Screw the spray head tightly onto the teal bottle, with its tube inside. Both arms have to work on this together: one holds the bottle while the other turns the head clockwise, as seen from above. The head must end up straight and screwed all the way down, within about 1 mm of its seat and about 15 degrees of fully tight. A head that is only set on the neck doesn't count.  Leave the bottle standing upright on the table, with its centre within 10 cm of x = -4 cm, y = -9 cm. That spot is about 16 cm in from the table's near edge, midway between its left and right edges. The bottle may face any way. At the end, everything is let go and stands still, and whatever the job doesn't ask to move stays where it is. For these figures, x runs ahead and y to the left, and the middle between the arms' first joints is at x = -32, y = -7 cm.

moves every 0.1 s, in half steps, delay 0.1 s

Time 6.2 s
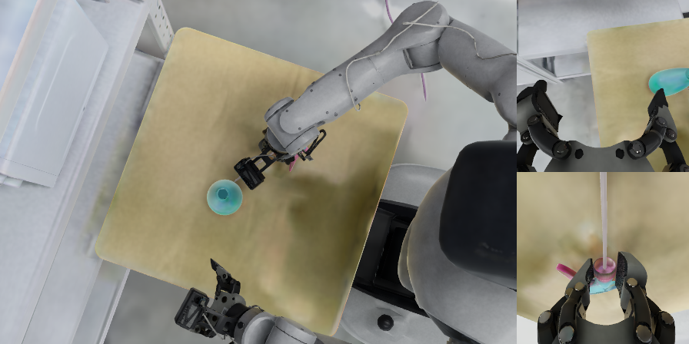C584 R513861302490599492438500578030e584782348 L470810224428559537544498590121e584803178

R503490503
R503480503
R498458504490508502490
R492440503480516507490e519474536
R487434510465534511490e544476549
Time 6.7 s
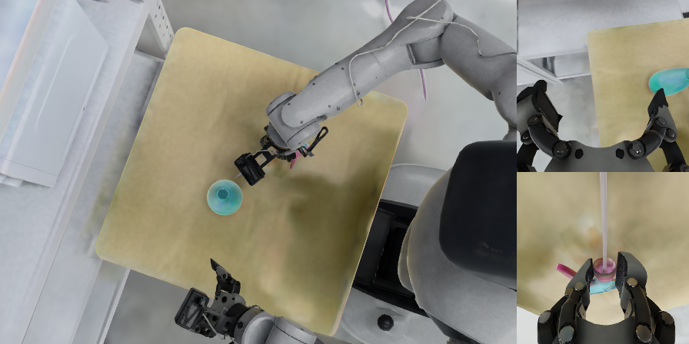C584 R514856303490599488442504581030e587781351 L470810224428559537544498590121e584803178

R483434515453546515490
R482444516448550515490
R485452515446550514490
R486458513446550514490 L508500521502504501495
R486462513446550514490 L515498541502508501495
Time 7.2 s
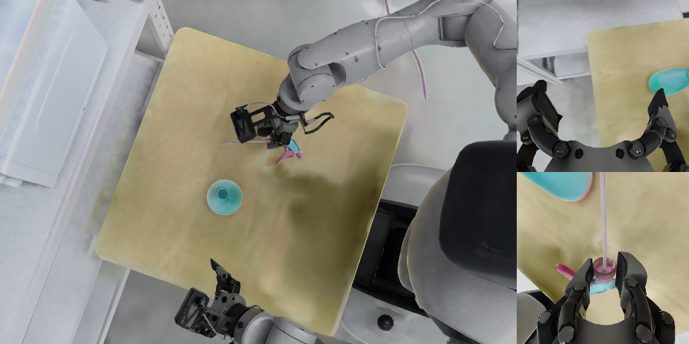C584 R508841305466583456475538589030e602779360 L470810224428559537544498590120e585803178

R487466510447550512490 L530498573506518502486
R488466508447550512490 L538496594508526506489
R488468508445550512490e572528478 L545496604510534507482
R489470506444550513490e568534468 L545498604511538505488
R488468502444550513490 L542500600513544505481
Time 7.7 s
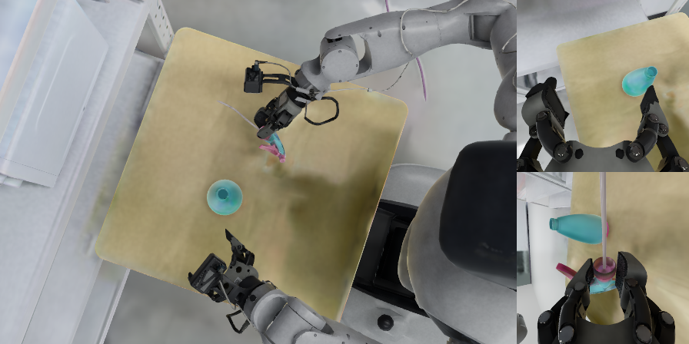C584 R503832309433551446505575566030e620783359 L478808245436553555562495578100e585803179

R488468497444548513490 L542498600514548508487
R486466498444548515490 L539498597515552511479
R486466496442550514490 L541498598518556510485
R486466496442550514490 L540498595518560510475
R486462496441550516490e532558399 L537498596517562511482
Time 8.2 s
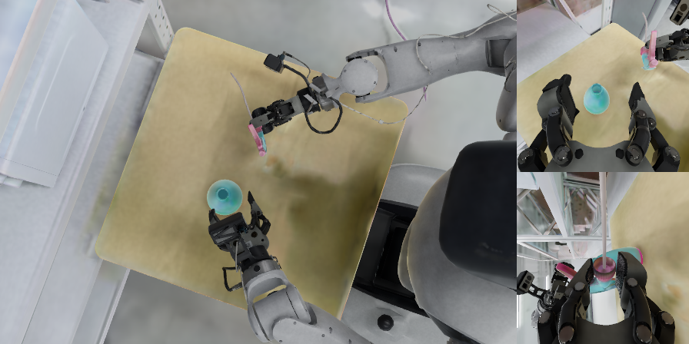C584 R498824311408518467513598517030e632792346 L490807271466538586592493539069e577803177

R488464497449544513490e523550399 L529500584515554511479
R491466496454538511490 L523500573514546508488e406478501
R494468498465528511490 L513502556508530506493e423478493
R497474497475520509490 L507510540500516504500
R499484497487512505490 L506506522499508502500
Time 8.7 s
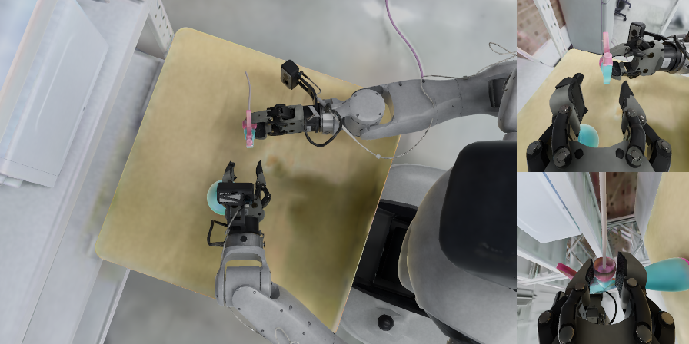C584 R496818312400502495503597478030e636802328 L497807289500526597600498501045e558799178

R499488497495504502490 L503500508e488496497
R499490497 Le492496492
R498490499
R500492500
R500492500
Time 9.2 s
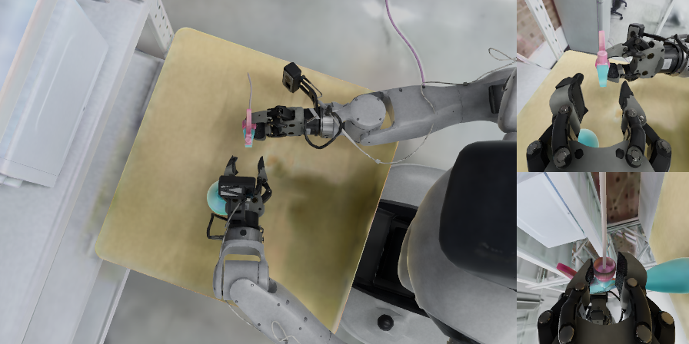C584 R496817311400501499501597474030e636803325 L498807291502526597600498498045e556799179

R500494500
hold
hold
hold
L501504513500498500500
L501508524499496502500
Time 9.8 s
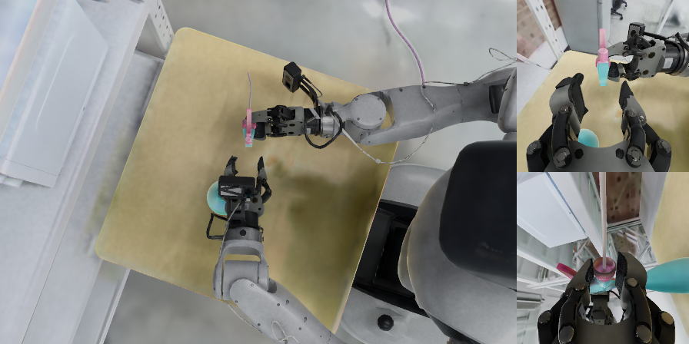C584 R496816311400500499501597474030e636803325 L498807291502526597600498499045e556798179

L504512541e482494506
L503512549500498500500e473490508
L504516543
L504512536
L502506525
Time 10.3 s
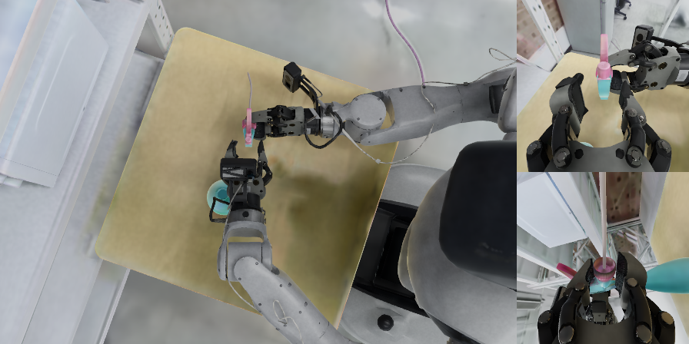C584 R496816311400500499501597474030e636803325 L498810301499526596600499501045e552797182

L501502518e481492498
L501502509e481490490
L501504503
L501502503500500500460
L499500502500500500460
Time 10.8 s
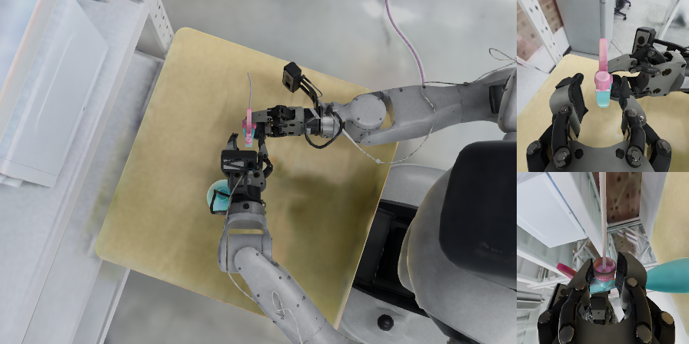C584 R496816311400500499501597474030e636803325 L498811304499526596600499501038e550796183

L502500501500500500469
L500500500500500500484
L500500500500500500484
L500500500500500500484
R500500500500500500518
R500500500500500500518
R500500500500500500516
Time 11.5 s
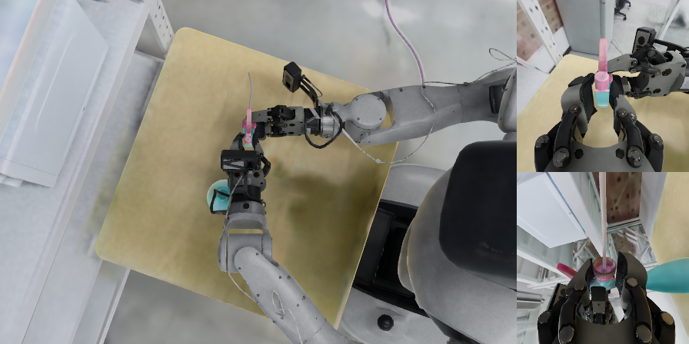C584 R496816311400500499501597474037e636803325 L498811304499526596600498501016e550796183

hold
hold
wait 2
R513500499
R526500500
R541506496506498502500
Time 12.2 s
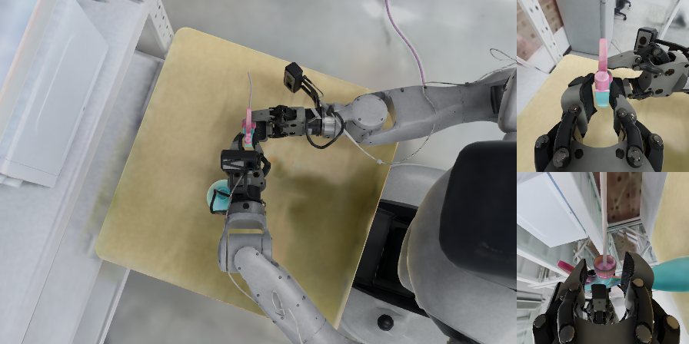C584 R497815311400500499500596474046e638802325 L498811304499526597600498501016e550796182

R550510491512498503500 Le486492487
R541524474535490509500 L501494487488494497490e490492478
R528530460558484518500 L501488472477490492490
R510546456567484517514 L507466457467482486490
R498548458567484517514e472510499 L507464442456476481490
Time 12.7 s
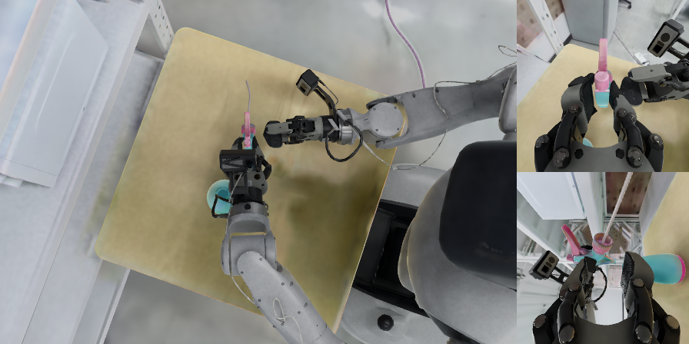C584 R506818305401490490490599503048e642800327 L498810300495539592599494508016e548795180

R489544459568484520521 L516450442453476482490
R484544461566484519514 L517448444451476482490
R480542461566484519521 L523444451453476482490
R477540462568484520514 L526442454453476482490
R475540461566484519521 L530442456453476482490e345338467
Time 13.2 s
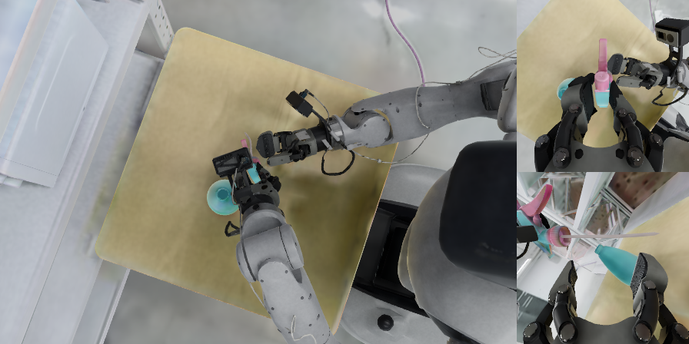C584 R503827293407485467468576556079e633802328 L502802284487577563591484537016e539787181

R473540462566484519514 L524442449450478485490e331268457
R472542464568484520523 L518446438442476488490
R472544464567484522516 L518442436438472487490
R475540472558486518520e452502501 L519444445446474488490e460274537
R477538477550488515512 L513448453454476491490
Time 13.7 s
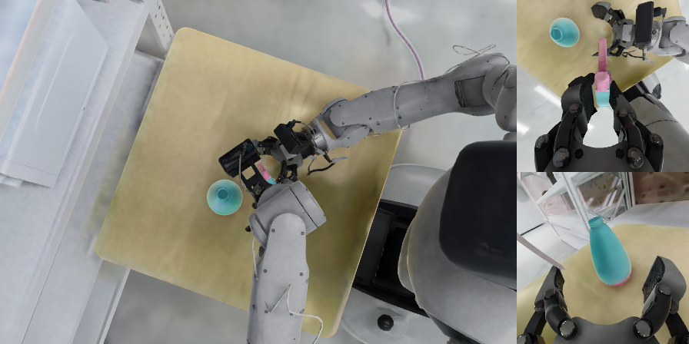C584 R497837283415494447447525581111e620803330 L512789273496597522579489560016e511742181

R483530489537492511507 L507462468467482495490
R490526493527494507500 L507474479477486497490
R494516498514496504500 L501488487487492499490
R499510502 L496494494
R500508504 L495500496
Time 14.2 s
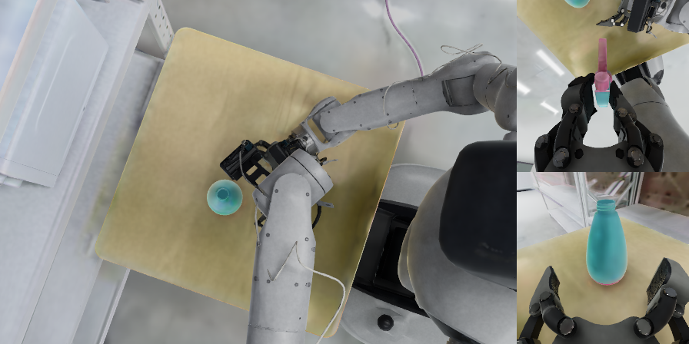C584 R494841280419501441441501581120e614803331 L515782267500600500572500570016e511716188

R501508503
R501508503 L499502497
R501508503
R502506501
hold
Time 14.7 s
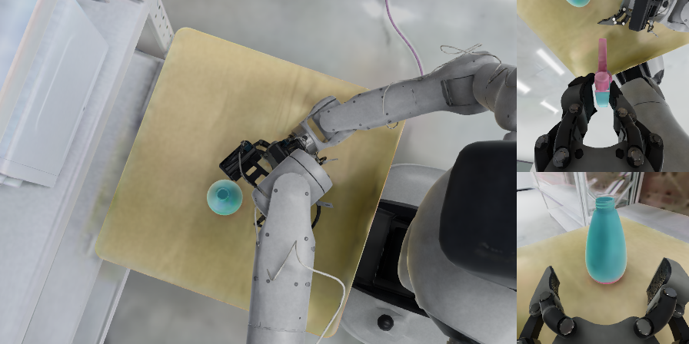C584 R494842280419501441441501581120e614803331 L515782267500600500571500570016e511716188

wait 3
R489504495
R479508489
R466506479
R458504471 Le507470499
R455500468 Le509464499
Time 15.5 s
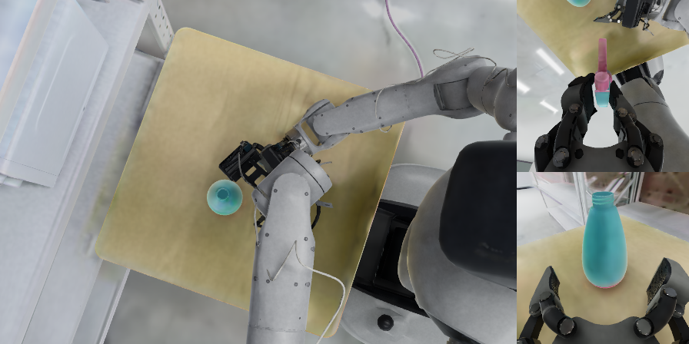C584 R490844278419502441441500581120e609804328 L515782267500600500571500571016e512715188

R453498467 L494498498
R460498472
R468496478
R478498484 Le513460501
R485498489 Le516452503
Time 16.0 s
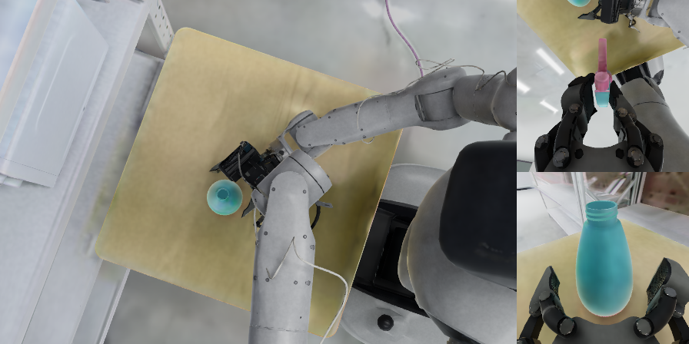C584 R481844272419501441441501581120e600804322 L515782267501600500571500570016e513712188

R492498494 L493498497
R495498496
R497500497500500500460
R498500499500500500460 Le510476502
R498500499500500500460 Le510476502
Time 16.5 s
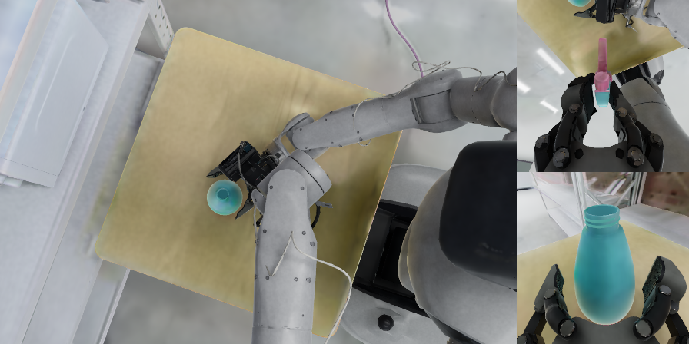C584 R480844271419501441441501581100e598804321 L515782267500600500571500570016e514707189

R498500499500502500460
R500500500500500500460
R501500498500500500460
R500500500500500500460
R506494501
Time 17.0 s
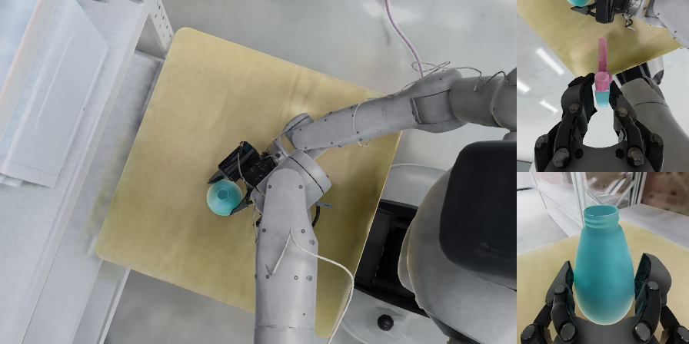C584 R479844270419501441441501581083e599804321 L515782266500600500571500570016e515704189

R512488498
R534482497500496500490
R550480495 Le514470504
R578486494500496500490 Le517464505
R598490489500496500490 L495496496
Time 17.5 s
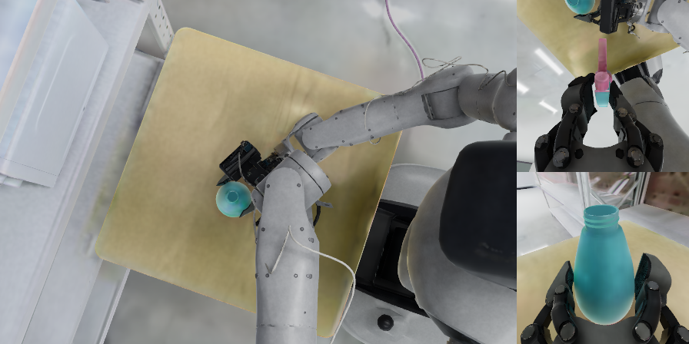C584 R487841269420502439439500580083e606804324 L515782267500600500571500570016e516702189

R607498489500494500490 L507500505
R607502489 L513502510
R593506490500496500490 L521506518e514474523
R583510488500494500490 L526508520e516472529
R560510491 L521512518
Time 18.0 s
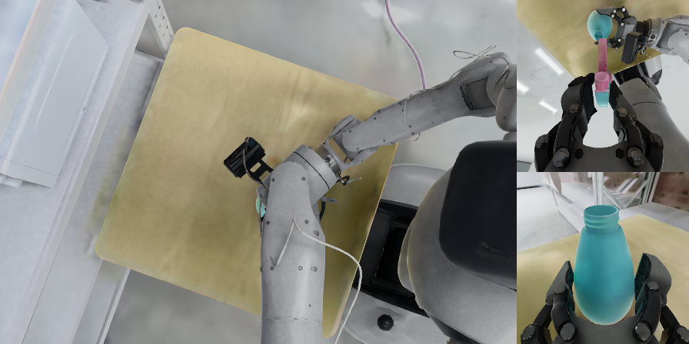C584 R510842266423502437437500577083e624803330 L518782269500600500571500570016e517700192

R544512493500496500490e529496499 L518516514
R526508496 L517518511
R511506500 L516516509e511484520
R504502500 L509510504e513480516
hold
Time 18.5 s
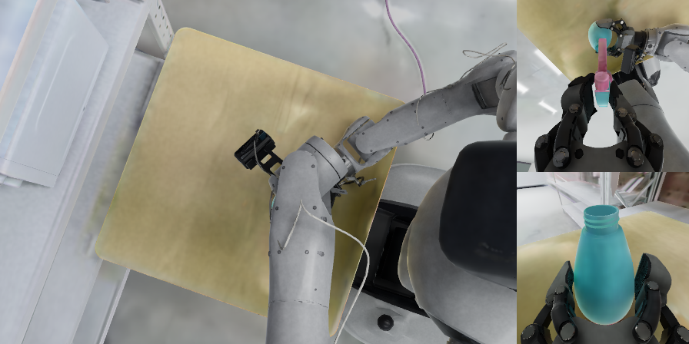C584 R518844265424502435435500576083e630802331 L522785272500600500571500570016e518699197

hold
hold
hold
hold
hold
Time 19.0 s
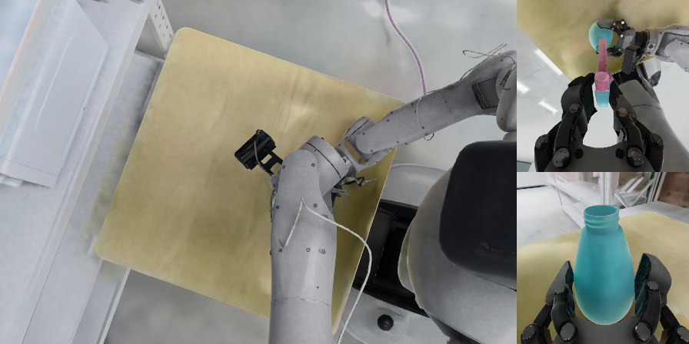C584 R518844265424502435435500576083e630802331 L521786272500600500571500570016e519697197

hold
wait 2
L501502498
L502504494498500499490
L503514493
L501522494497498497490e503496508
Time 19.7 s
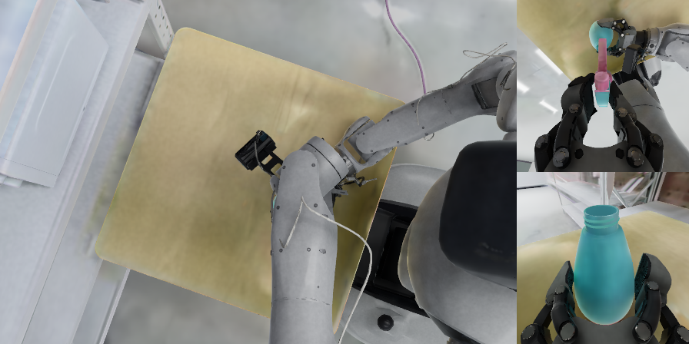C584 R519844265424502435435500576083e630802331 L522786272500600500571500570016e519697197

L501532494e502500512
L493536495
L493548495
L498558495
L499562493
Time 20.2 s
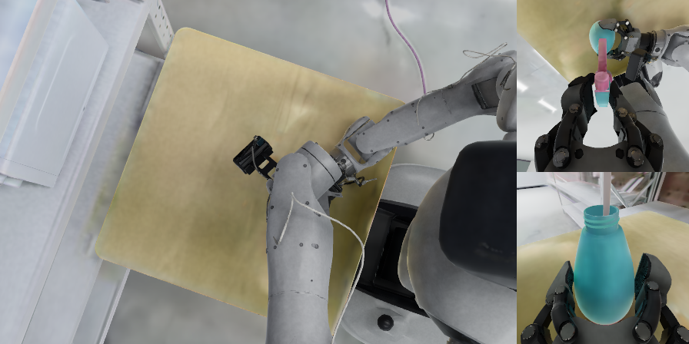C584 R519844265424502435435500576083e630802331 L521795271501600499570500571016e518699199

L499562493
L501562494e492526514
L502560496e495524517
L501552498
L501546498
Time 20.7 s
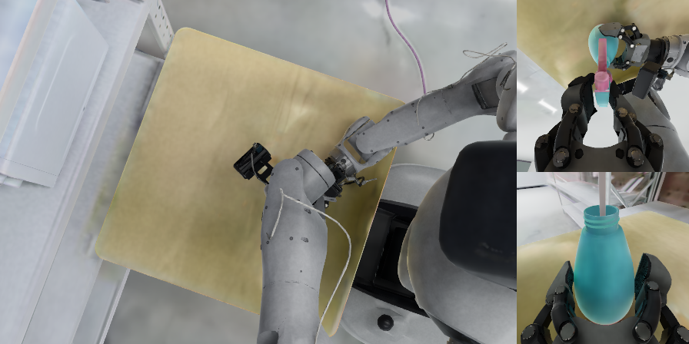C584 R519844265424502435435500576083e630802331 L521810270501600499571500571016e516706202

L502536501
L500528500
L500514500
L498506499e504494506
Le504492506
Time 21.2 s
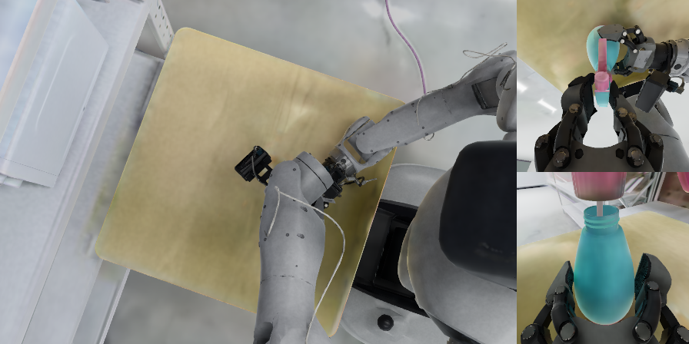C584 R519844265424502435435500576083e630802331 L521816270502600498571500571016e515710204

L496498500
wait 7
L502504501
L502510501
L503516499
L503520499e503500512
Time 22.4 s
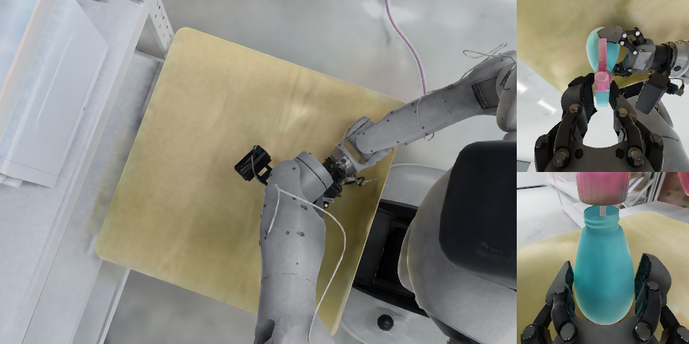C584 R519844265424502435435500576083e630802331 L521817270501600499571500571016e515710205

L501520498e505498513
L501510498499518502490
L504504502500534500490
L506502502500540500490
L506502501500540500490
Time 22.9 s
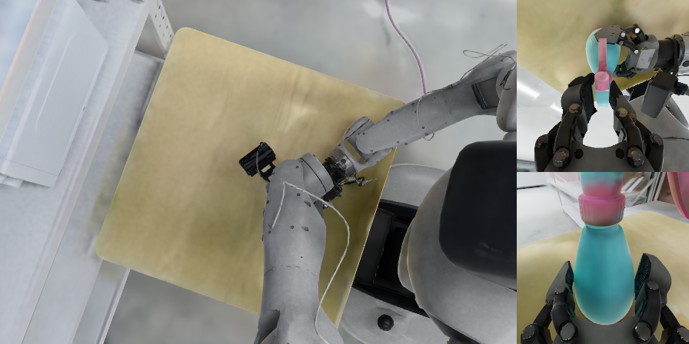C584 R519844265424502435435500576083e630802331 L521820270501600498581500559016e517708208

L506500501500540500490
L506502501500540500490
L506506501500540500490e500504504
L506508501500542500490e497508503
L507510499500540500490
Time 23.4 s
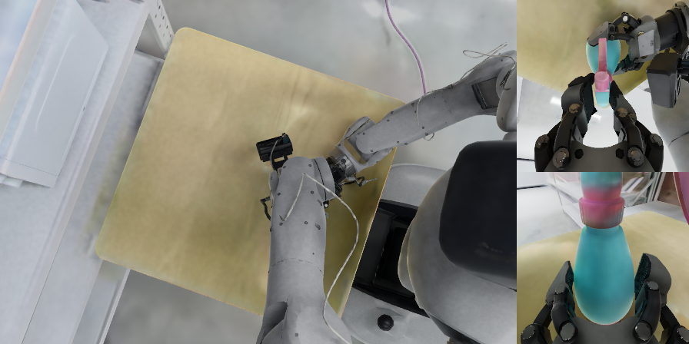C584 R518844265424502435435500576083e630802331 L522820271500600498597500526016e518706211

L507508499500540500490
L507506499500540500490
L508504497500540500490
L508502497500540500490
L508500497498540499490e497504497
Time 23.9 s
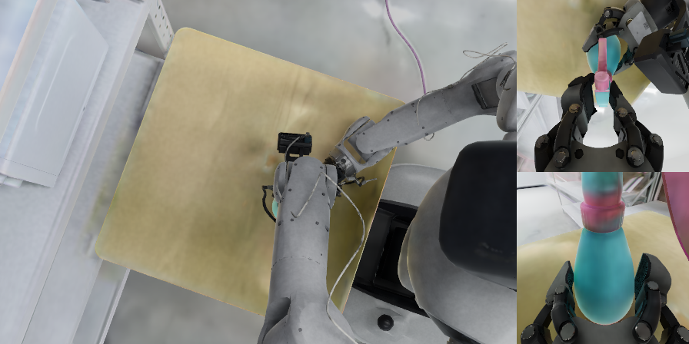C584 R518844265424502435435500576083e630802331 L523821271499600499600501490016e519706212

L508500497498540499490e495508496
L508504497500540500490
L508506497500540500490
L509506495498540499490
L509506495498540499490
